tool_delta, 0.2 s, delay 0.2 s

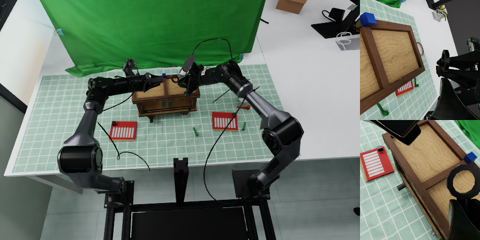R 13 670 541, -64 69 34, 42 -7 91, 13. L -80 633 519, 85 33 41, 46 -85 -26, 31. Camera 951, 1 88 48, 100 -1 0

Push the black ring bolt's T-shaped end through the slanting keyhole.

R504497498501501499487 L503500500499501500501
